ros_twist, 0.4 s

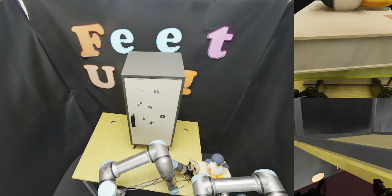R 364 -467 -12, 70 69 21, -70 71 0, 88. L 334 -357 15, 4 -81 -59, -100 -5 0, 88. Camera -285 6 1500, 72 11 -68, 15 -99 -1

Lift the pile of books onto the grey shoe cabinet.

right_twist: {linear: {x: 0.000, y: 0.000, z: 0.000}, angular: {x: 0.00, y: 0.00, z: 0.00}}
right_gripper: {position: 0.088}
left_twist: {linear: {x: 0.002, y: -0.011, z: 0.000}, angular: {x: 0.00, y: 0.00, z: 0.00}}
left_gripper: {position: 0.087}
